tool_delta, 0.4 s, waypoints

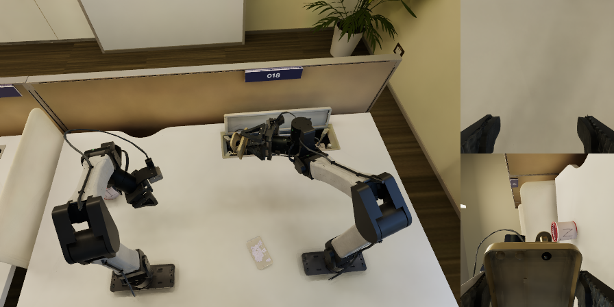R 45 728 513, -95 14 28, 12 99 -8, 52. L -274 850 370, 47 88 -2, 44 -26 -86, 54. Camera 969, -1 84 53, 100 1 0

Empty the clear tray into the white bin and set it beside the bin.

R514453489525487476459 L534548528484505528505
